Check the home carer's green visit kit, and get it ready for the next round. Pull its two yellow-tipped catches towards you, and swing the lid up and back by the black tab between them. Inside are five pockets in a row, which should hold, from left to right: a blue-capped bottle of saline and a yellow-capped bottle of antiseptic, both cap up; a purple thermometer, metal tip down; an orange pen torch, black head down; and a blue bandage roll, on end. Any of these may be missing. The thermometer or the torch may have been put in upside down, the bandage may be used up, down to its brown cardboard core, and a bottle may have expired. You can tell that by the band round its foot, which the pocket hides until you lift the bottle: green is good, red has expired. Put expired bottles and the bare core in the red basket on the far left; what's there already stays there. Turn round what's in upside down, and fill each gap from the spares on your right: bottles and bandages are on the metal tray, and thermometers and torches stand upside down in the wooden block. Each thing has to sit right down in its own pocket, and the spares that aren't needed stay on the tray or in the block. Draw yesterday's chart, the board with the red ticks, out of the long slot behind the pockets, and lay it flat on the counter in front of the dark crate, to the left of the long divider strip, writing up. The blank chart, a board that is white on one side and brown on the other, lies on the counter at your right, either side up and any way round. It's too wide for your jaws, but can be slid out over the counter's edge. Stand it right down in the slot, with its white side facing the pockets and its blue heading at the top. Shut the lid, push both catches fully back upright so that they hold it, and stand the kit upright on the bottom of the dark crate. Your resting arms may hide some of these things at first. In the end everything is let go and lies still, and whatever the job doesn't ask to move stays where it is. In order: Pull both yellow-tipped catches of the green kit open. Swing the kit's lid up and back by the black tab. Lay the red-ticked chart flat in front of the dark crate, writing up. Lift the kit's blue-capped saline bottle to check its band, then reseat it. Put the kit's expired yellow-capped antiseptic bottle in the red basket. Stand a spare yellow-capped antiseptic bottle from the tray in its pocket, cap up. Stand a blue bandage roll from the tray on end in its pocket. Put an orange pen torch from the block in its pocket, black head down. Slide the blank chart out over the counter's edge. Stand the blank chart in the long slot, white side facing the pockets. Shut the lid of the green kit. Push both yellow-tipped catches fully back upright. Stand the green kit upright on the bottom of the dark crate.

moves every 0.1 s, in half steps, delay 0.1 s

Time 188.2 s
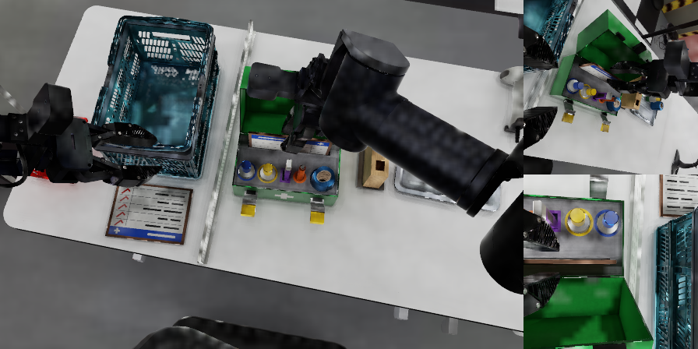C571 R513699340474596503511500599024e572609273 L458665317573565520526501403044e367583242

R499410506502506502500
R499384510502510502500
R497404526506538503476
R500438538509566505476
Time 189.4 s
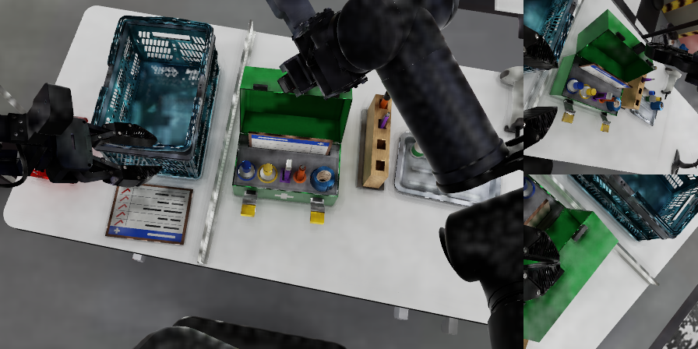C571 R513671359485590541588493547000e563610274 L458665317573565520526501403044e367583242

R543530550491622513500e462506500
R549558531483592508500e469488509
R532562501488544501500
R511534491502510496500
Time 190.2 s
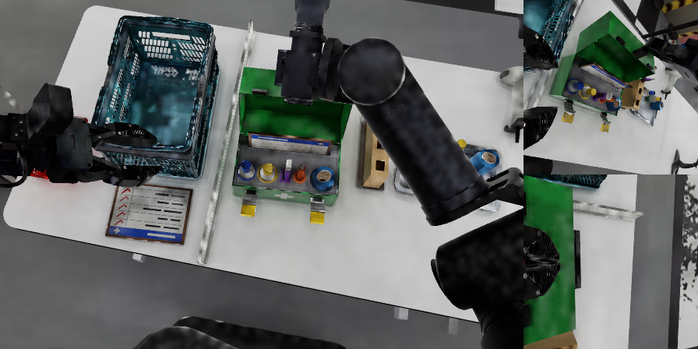C571 R518674361507586550599500486000e566622267 L458665317573565520526501403044e367583242

R481504411518496498500
R481512409518498498500
R481524409516496498500
R483528411516496500500e537540430
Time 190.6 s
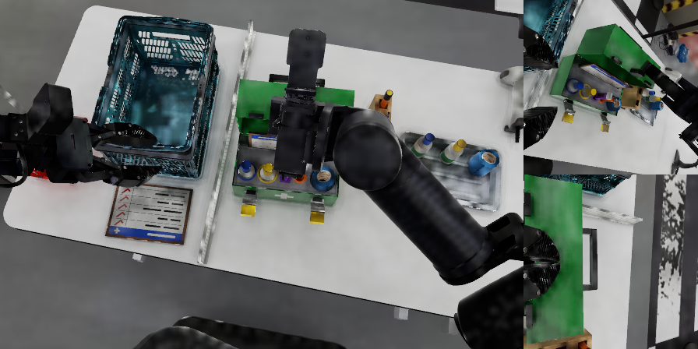C571 R516673345509577563599499487000e575633253 L458665317573565520526501403044e367583242

R486538415516498500500e531536429
R486548417516498498500
R484556421516498498500
R485560425518498498500
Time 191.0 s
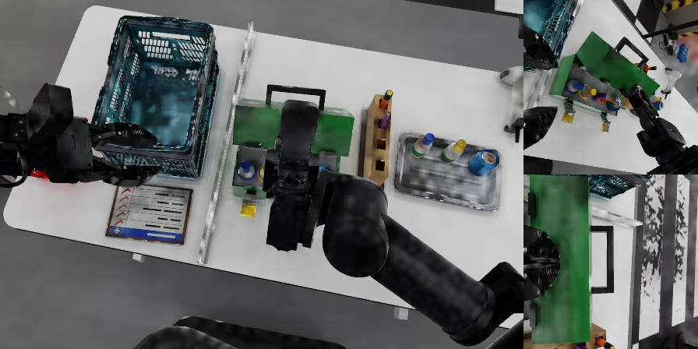C571 R514679331509567574599500487000e581641239 L458665317573565520526501403044e367583242

R487562433516498498500
R490564441512498499500
R493562454512498497500e488522437
R496562462512498497500e484522441
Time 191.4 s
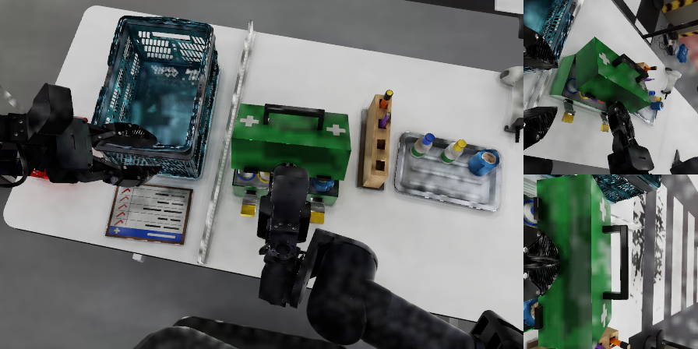C571 R512689320509556582599501488000e582645226 L458665317573565520526501403044e367583242

R497562468510500499500
R495560474510500499500
R496546480508500499500
R496532484
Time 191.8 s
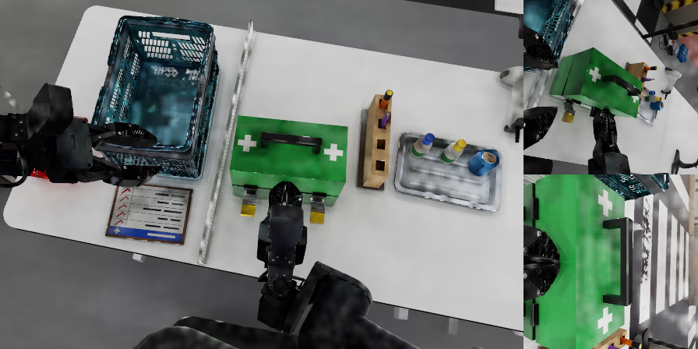C571 R512700315510548587599500489000e579648218 L458665317573565520526501403044e367583242

R497514494
R496504498
hold
hold
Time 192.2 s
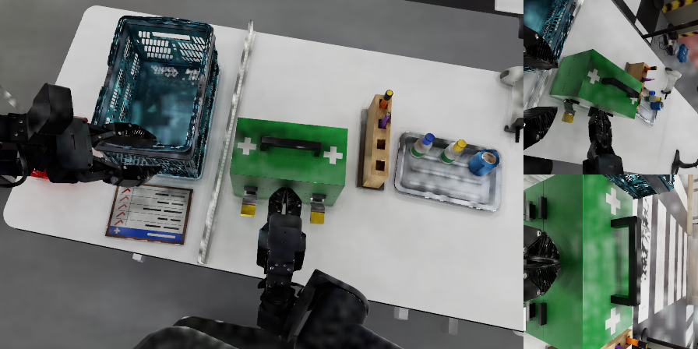C571 R512703314510547588599500488000e578649216 L458665317573565520526501403044e367583242

hold
hold
R497500466 L515516490502492498460
R493500432 L528532481504486496460
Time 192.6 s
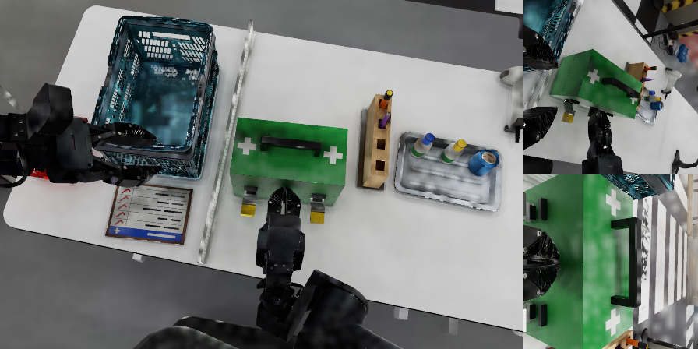C571 R512702313510547588599500488000e579648215 L458665318573564522527502404040e367584242

R511520412498478498500 L557566450501474492465
R534534416498458498500 L578586438503464490485
R574550440498440496500 L592598417499464488500
R582556460496426498500 L591598423501462488500
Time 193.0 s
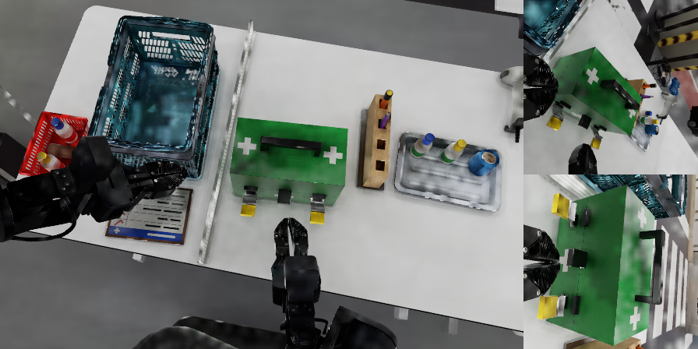C571 R514707297490548587599501511000e592643209 L470677311569559541548505412000e369594240

R585544482497444494500e588426495 L591598425501462486500
R563532492499464494500e546456495 L589598425501460486500
R528512497500482498500 L567612443499470490500
R518506502 L548624459497480494500
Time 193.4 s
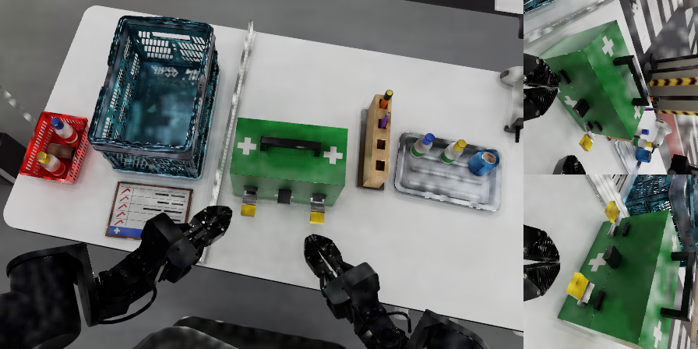C571 R526715292459549577588501547000e608630207 L488696299560551562571502429000e379621232

R502498504 L515610486500488500500e564570455
L501588494e545544471
L490548505
L492516505
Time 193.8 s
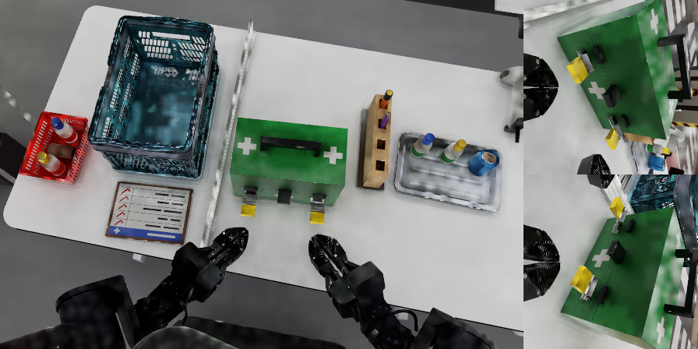C571 R528716292459550576588500548000e609629207 L493715296557550565575501434000e391636224

hold
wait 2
R503502508 L503502508
R504506516 L504506516
R507512531 L505510532
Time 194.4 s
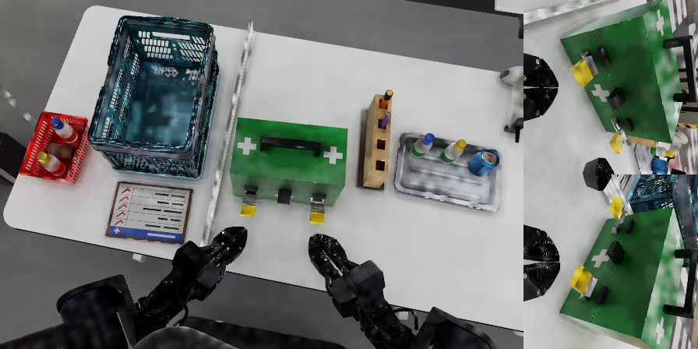C571 R528716293459550576588500548000e609630208 L493716297557550566575501434000e392637224

R506514544 L506514544
R507500546 L505500546
R506488542 L502488540
R504478538 L504480536
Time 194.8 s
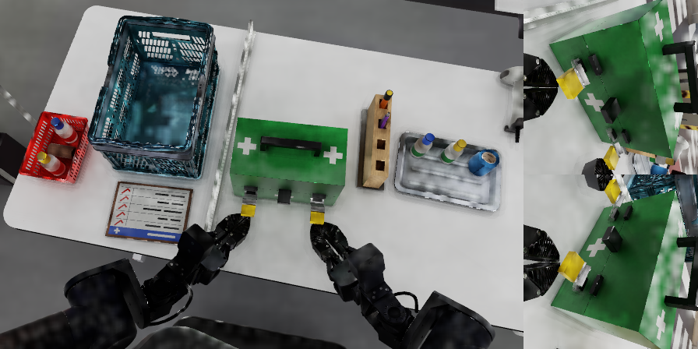C571 R529717300459550576588500548000e608631211 L494717305556550566575501434000e395639227

R502472536 L503476532
R501474532 L503476530
R503480528 L505480528
R504490522 L502488524
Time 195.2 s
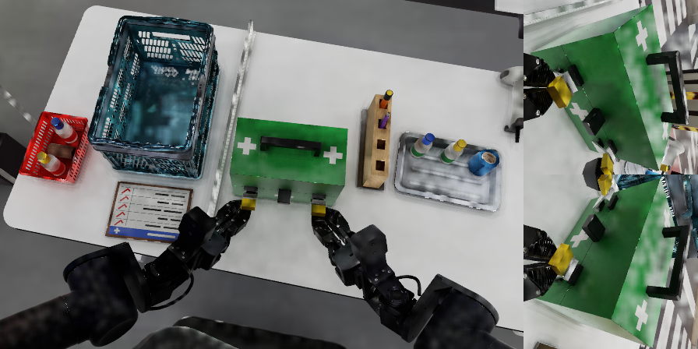C571 R529713306459550576588500548000e608630214 L494714311556550566576501434000e395638230

R504492522 L502492520
R504494518 L502496516
R503496514 L501498512
R501498510 L499498506
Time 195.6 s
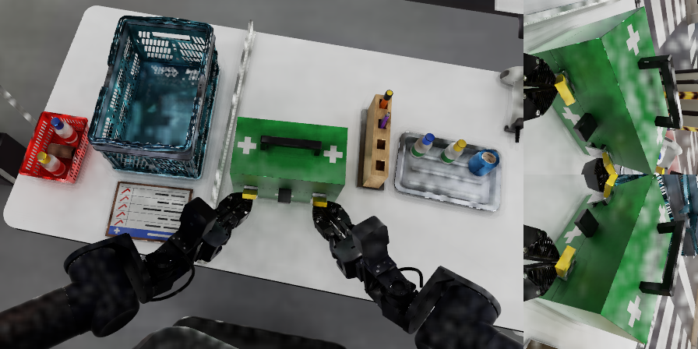C571 R530712309459550576588500548000e608630215 L495712314557550565575501434000e395638232

R501500506 L498498504
R503498506
R502498504
R502498504
R502498504
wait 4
R497492466 L497496468
R493486432 L494492434500498500500
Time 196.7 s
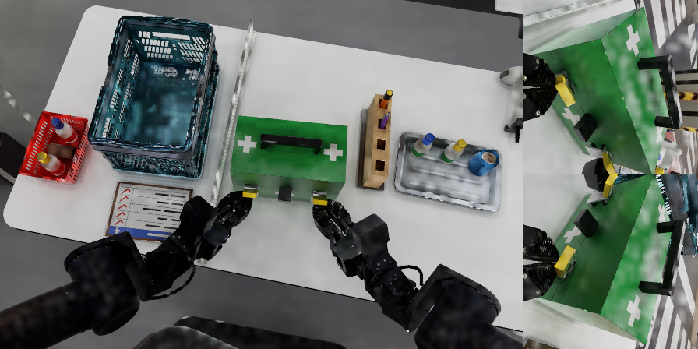C571 R530712310459550576588499547000e609629214 L495712314556550566576501435000e394638232

R487438429 L497450426
R489398445 L502408440
R511378471498494502500 L509380473498508502500
R534388477498490500500 L515382488497516506500
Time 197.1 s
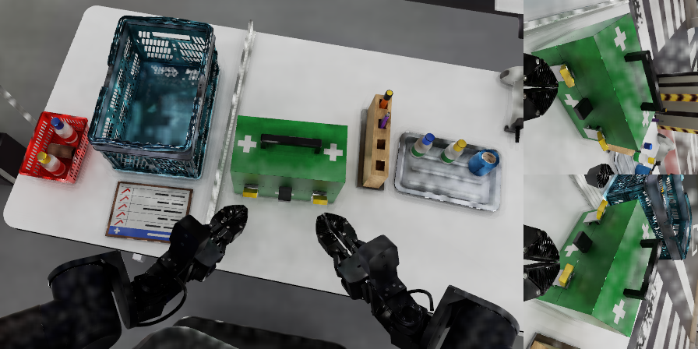C571 R530697299459550576588500547000e617619209 L493700303555552566576502435000e387631230

R579416482493484495540 L522396518494534519540
R605436482489480493540 L528412539491550527540e503474596
R627448487491480489537 L530414563493554531540e534486621
R627450487491480489519 L531418571493554533524
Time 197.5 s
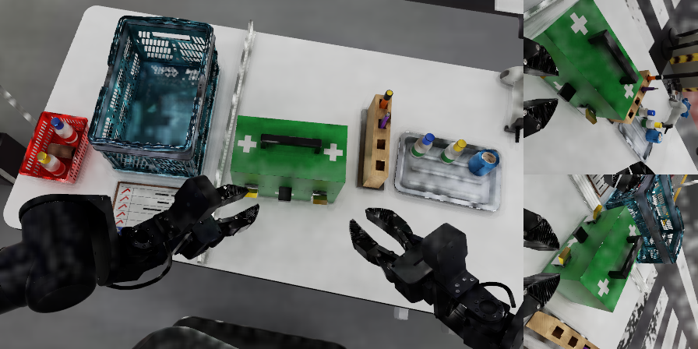C571 R547681295452556567582501558031e627595205 L497683305561566543554505416032e385623245

R598464492493486493508 L538432583493556535512
R570476497495490494500 L545450590491556535505
R531490493496494496500 L554474595490556537500
R516498498 L554490601490554539500
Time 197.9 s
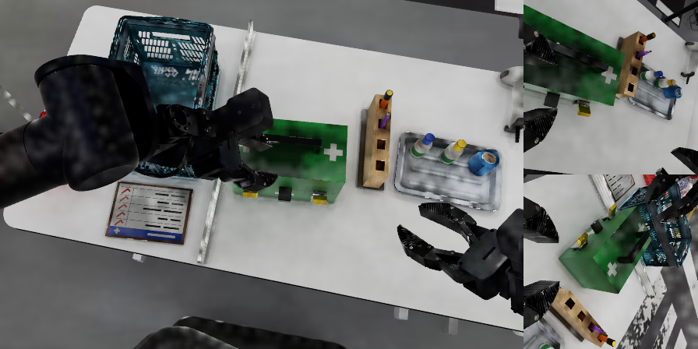C571 R564674294447561560575500566044e629578200 L506671320555583512513505401049e402615275

R500502496 L536530575493534527500
R497504494 L513562553500514516500
R497504494 L495558515497504508500
R500502496 L498524500
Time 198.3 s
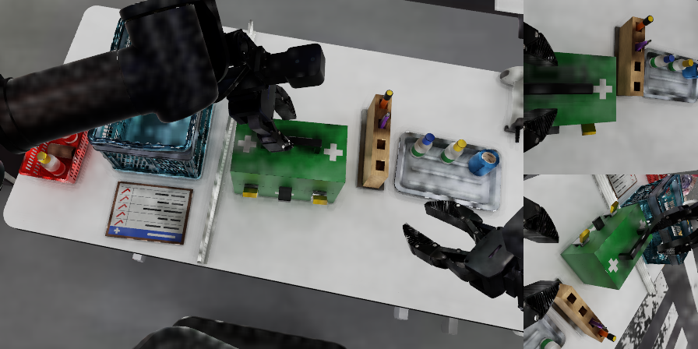C571 R565674294448561560575499566044e629577200 L514676333543590498490502400049e420603291

R500502496 L496506498
L496506498
L498504496
L498504496
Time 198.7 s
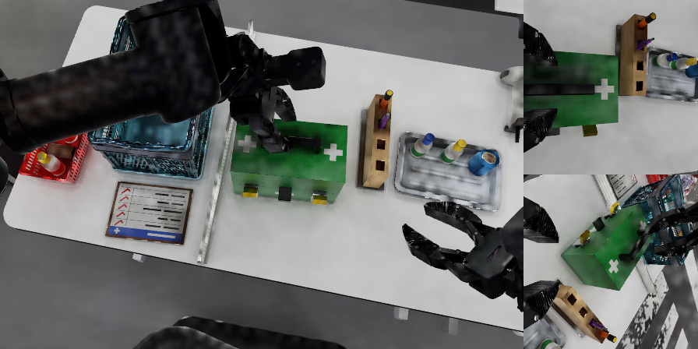C571 R564674293448561559575500566044e629577200 L514677333542591497490502401049e420603291

L498504498
L498504498
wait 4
L502506500
L502512500
L502514498
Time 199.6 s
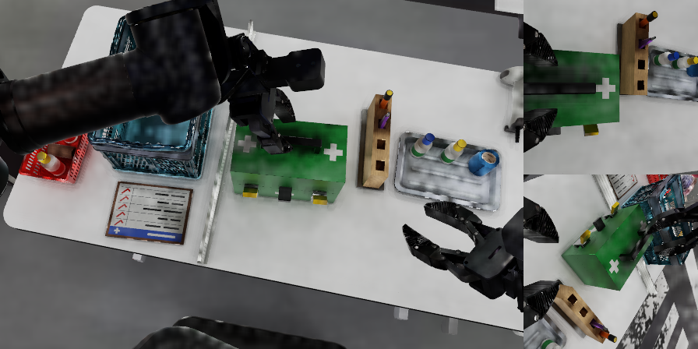C571 R565674293448561559575500566044e629577200 L513678333542591497490501401049e421603291

L504514498
L504514500
L502512500
L502512500
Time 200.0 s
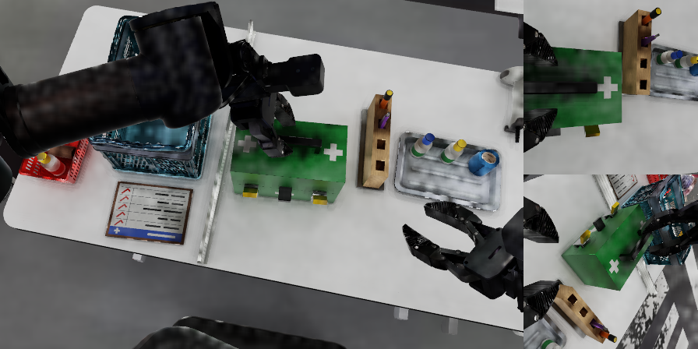C571 R565674293448561559575500566044e629577200 L514681333542591497490501401049e421605291

L502514500
L502514500
L502514500
L504514500
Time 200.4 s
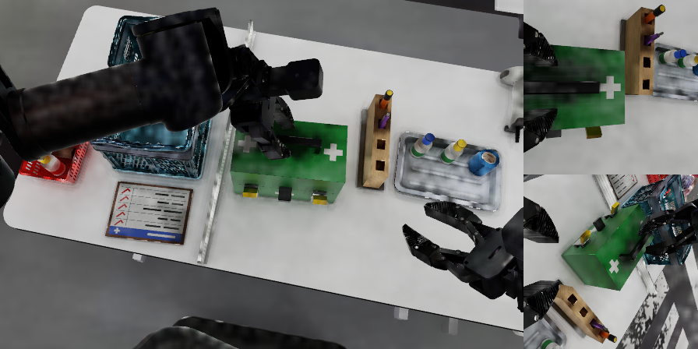C571 R565674293448561559575500566044e629577200 L514684333542591497490501401049e421606291

L502512500
L502512500
L502514500
L502514500
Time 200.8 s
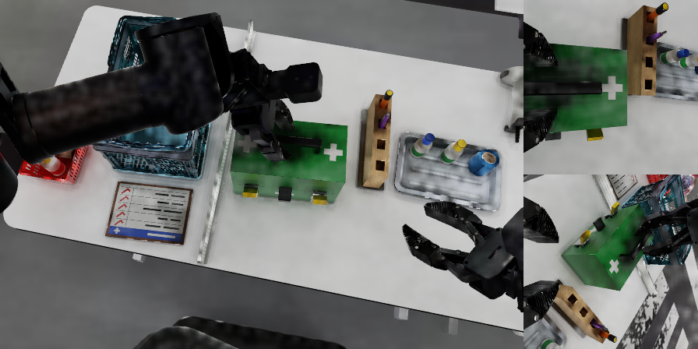C571 R565674293448561559575500566044e629577200 L514686333542591497490501401049e422607290

L502508500500500500460
L502500500500500500460
L502498500500500500460
L502498500500500500479
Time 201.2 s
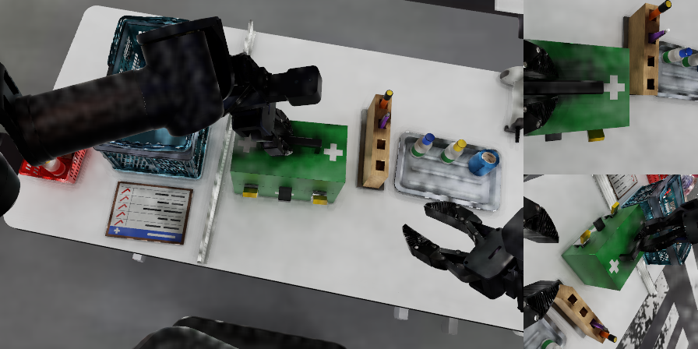C571 R565674293448561559575500566044e629577200 L514688333542591497490501401019e422607290

L502500500500500500485
L502500500500500500485
L502500500500500500485
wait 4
L502488502
L502478500
L500450502
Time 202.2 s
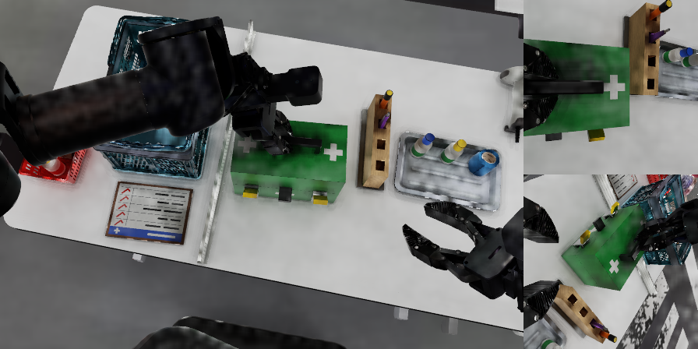C571 R565674293448561559575500566044e629577200 L513688333541591497490501400016e422607290

L504422504
L513384511
L516362515505502493490
L516352515505502493490
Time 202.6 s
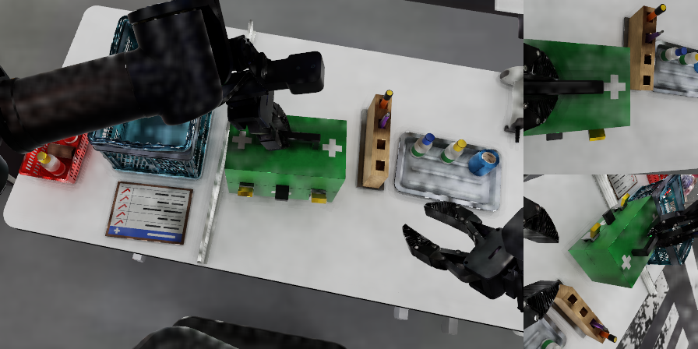C571 R565674293448561559575500566044e629577200 L512675331539592495491498400016e421601292

L511352513506500495490
L504360516506496495490
L498368518506494495490
L463408534504472496490
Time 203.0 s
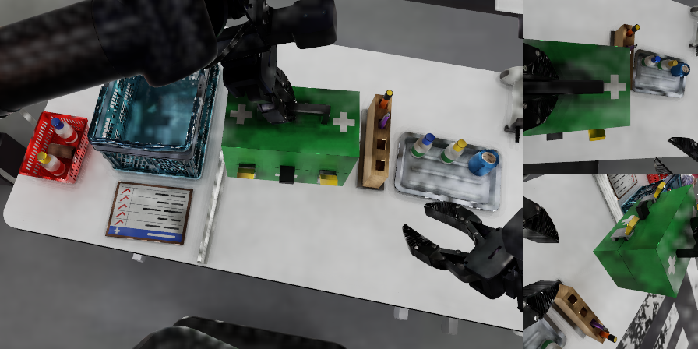C571 R565674293448561559575500566044e629577200 L512651332540592496492499400016e419591294

L434442547504454496490
L411470555504442498490
L409478553504440496490
L409476553503440494490
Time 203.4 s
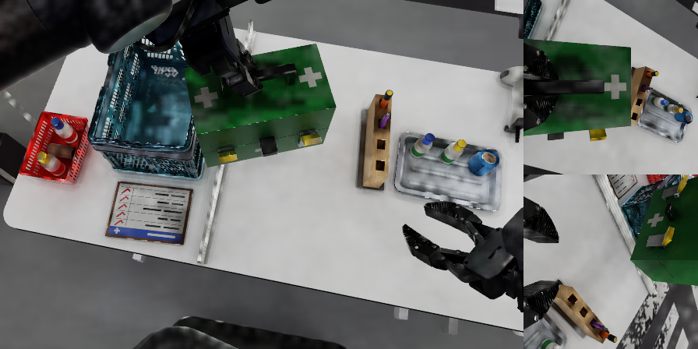C571 R565674293448561559575500566044e629577200 L497643340538592510526501403016e414590293

L396472563504432496490e446468481
L381468576506424497490e443474475
L369466581506416497490e437474470
L365472578504414496490e434474464
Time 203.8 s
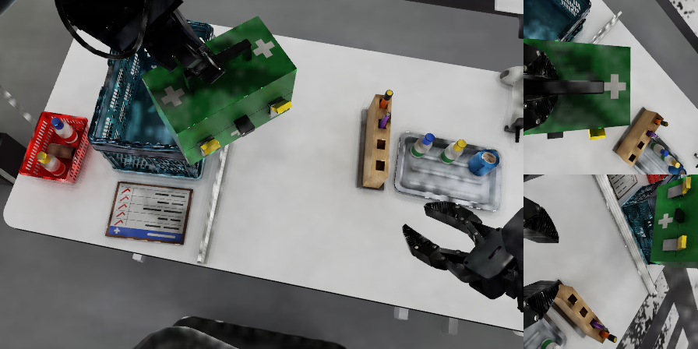C571 R565674293448561559575500566044e629577200 L481643347532592524558501418016e406587289

L357478576502412498490e436476462
L362482572502420500490
L389484559502434500490
L428482543502450496490
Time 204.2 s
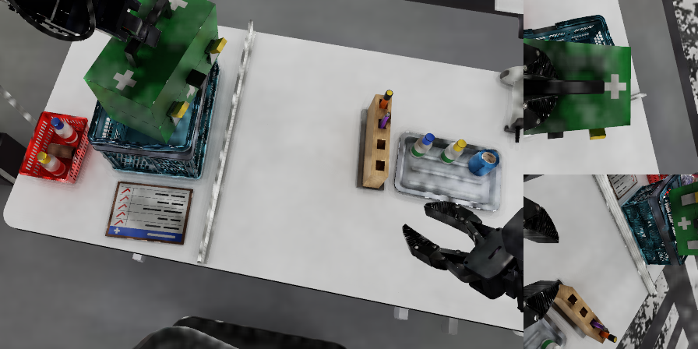C571 R565674293448561559575500566044e629577200 L453642360513592538593503462016e395584283

L441480538504460498490
L459480528504472498490
L474484521504482498490
L493484511504492496490
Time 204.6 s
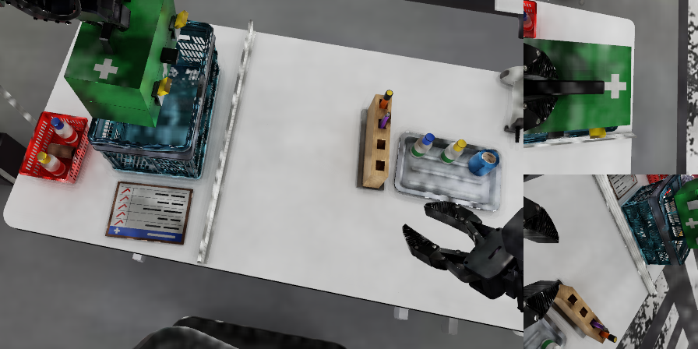C571 R565674293448561559575500566044e629577200 L442641366503592540599503487016e392584281

L501484508
L503484508
L503484508
L501484508
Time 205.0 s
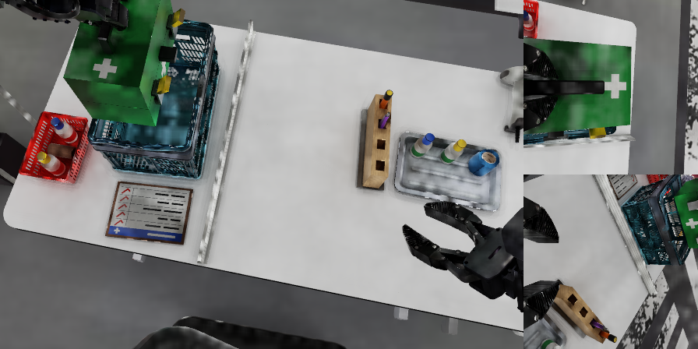C571 R565674293448561559575500566044e629577200 L442642366503592540599502488016e392584280

L503482508
L501484508
L501488506
L500492502
L500496502
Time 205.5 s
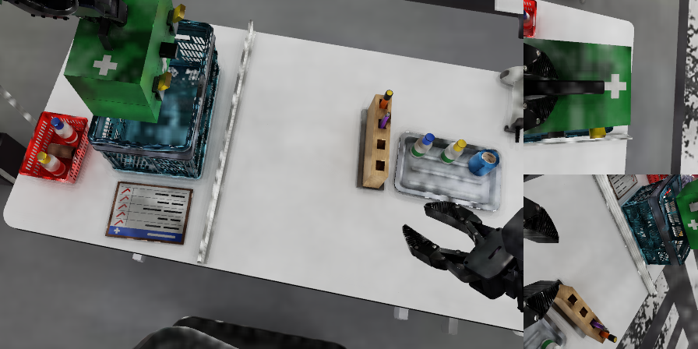C571 R565674293448561559575500566044e629577200 L442640367503591541599501489016e392584280

hold
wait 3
L500508500
L500518500
L502538498
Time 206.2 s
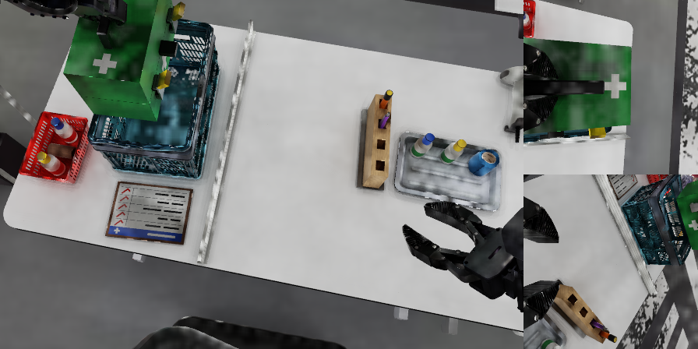C571 R565674293448561559575500566044e629577200 L442640367504591542599501489016e392585280

L502554496
L499572494
L499582494
L497590492
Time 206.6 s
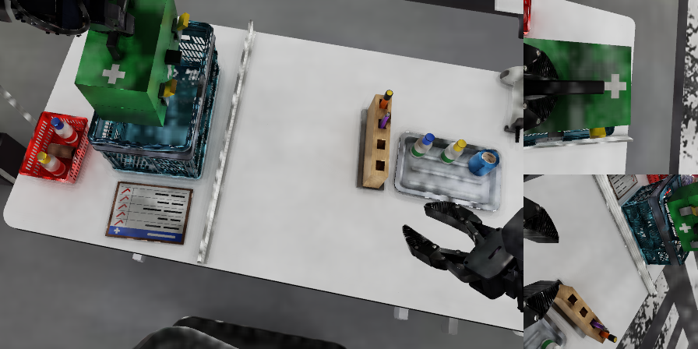C571 R565674293448561559575500566044e629577200 L442650368504590543599501489016e391588280

L499592492
L499592492
L501594492
L499594492
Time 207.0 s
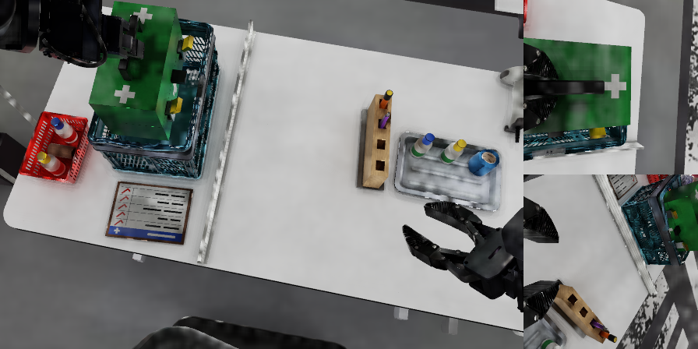C571 R565674293448561559575500566044e629577200 L442667368504590543599501489016e392594279

L499594490
L499574490e512538497
L499554490e512530497
L500532496
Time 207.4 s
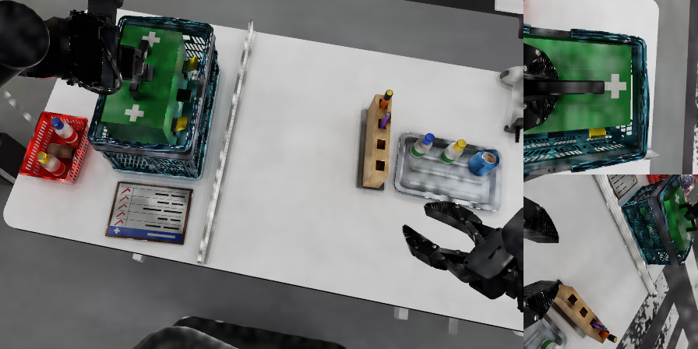C571 R565674293448561559575500566044e629577200 L442682367503591542599501489016e394600278

L500522500
L500516500
L500516496
L501514494
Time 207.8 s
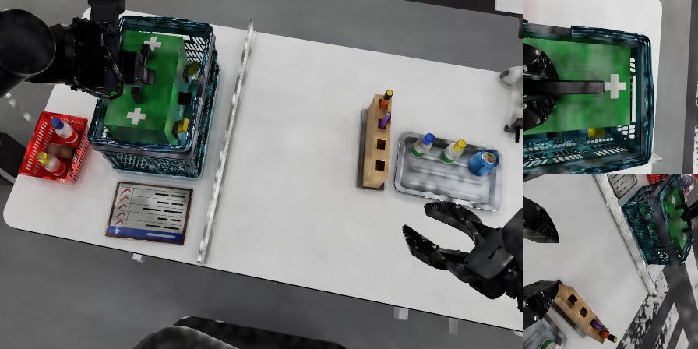C571 R565674293448561559575500566044e629577200 L442685367504591542599501489016e395602278

L503512492
L503512492
L503512492
L503512492
L503512492
L501510492
L501508492
L501508492
L501508494
L501506494
L501506494
L500504496
L500504496
L500504496498500500530
L500504496498500502530
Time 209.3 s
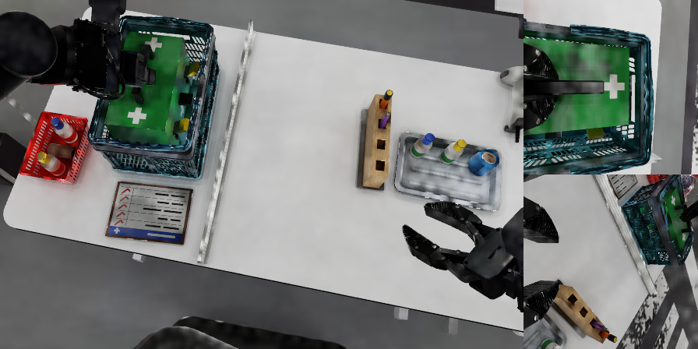C571 R565674293448561559575500566044e629577200 L442686368504591542599501489017e395603278

L500502500500500502525
L496496504502500500510
L492496505
L492498505
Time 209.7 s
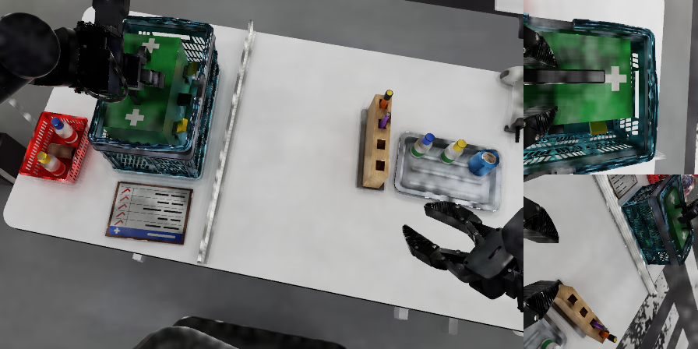C571 R565674293448561559575500566044e629577200 L443686367504591542599501488044e395603278

L496498502
hold
L498478496
L497458488
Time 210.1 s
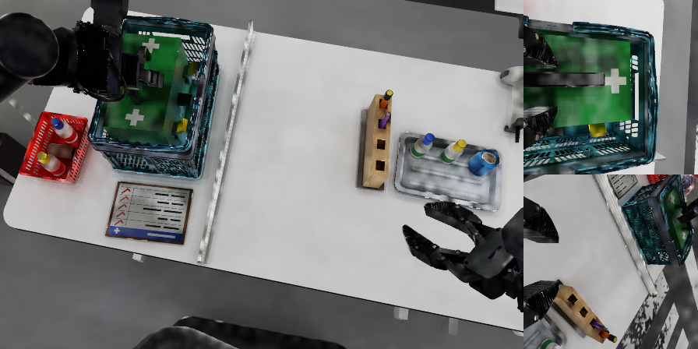C571 R565674293448561559575500566044e629577200 L442686366504591542599501489044e394602278

L498418478
L497388468
L498402478
L501432486
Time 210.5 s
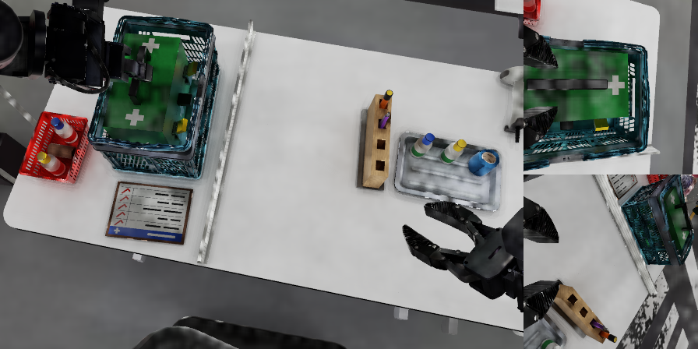C571 R565674293448561559575500566044e629577200 L441670361503591541599501489044e389597275

L503470490
L502488500
hold
hold
